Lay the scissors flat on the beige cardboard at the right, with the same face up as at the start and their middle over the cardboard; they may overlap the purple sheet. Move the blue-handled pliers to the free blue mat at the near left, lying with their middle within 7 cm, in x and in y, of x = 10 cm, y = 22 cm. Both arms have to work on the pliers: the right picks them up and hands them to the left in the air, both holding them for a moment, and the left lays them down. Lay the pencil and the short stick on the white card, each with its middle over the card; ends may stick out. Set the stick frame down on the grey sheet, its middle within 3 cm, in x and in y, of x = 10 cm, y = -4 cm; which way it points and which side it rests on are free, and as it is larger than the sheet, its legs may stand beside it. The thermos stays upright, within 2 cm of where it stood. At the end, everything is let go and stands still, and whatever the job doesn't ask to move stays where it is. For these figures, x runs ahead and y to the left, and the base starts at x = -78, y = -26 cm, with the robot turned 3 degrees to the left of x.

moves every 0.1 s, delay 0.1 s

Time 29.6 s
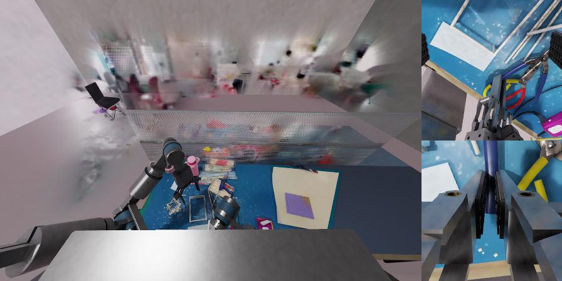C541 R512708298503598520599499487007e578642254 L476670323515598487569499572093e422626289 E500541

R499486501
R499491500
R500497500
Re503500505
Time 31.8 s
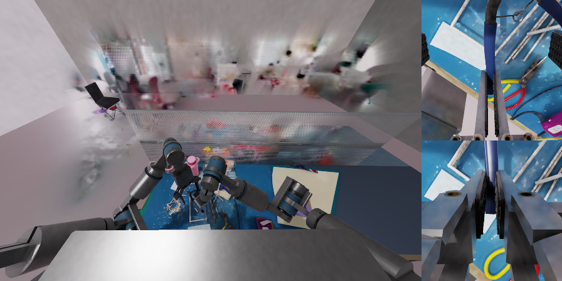C541 R488677312485598514571500571007e571621293 L476670323515598487569499572093e422626289 E500541

hold
hold
L501503499499500500460
L501506498499500500460
L501507498500500500460e487499504
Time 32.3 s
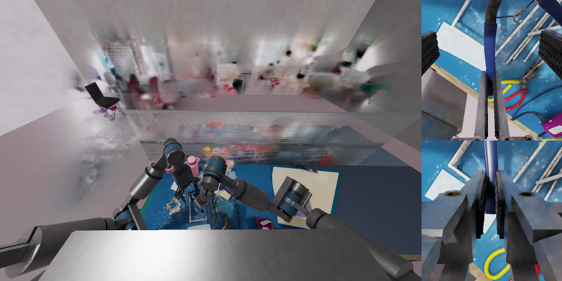C541 R488677312485598514571501571007e571621293 L476670323515598487569499572070e422626289 E500541

L501507499500500500468e483498506
L500506500500501500484
L501505499500501500495
L501505499
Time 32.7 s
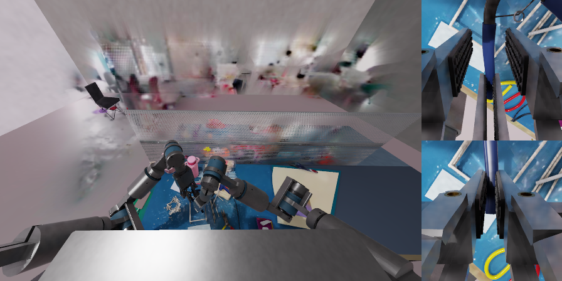C541 R488677312485598514571501571007e571621293 L477673322515598486569499572028e418626290 E500541

L500504499e488497505
L500504499e486496507
L500504500
L501504499
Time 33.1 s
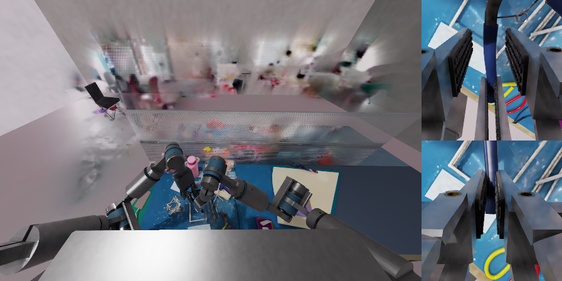C541 R488677312485598514571501571007e571621293 L477675322515598486570499572028e415625291 E500541

L500504499
L500504499
L501504499e492497504
L501504499e491497505
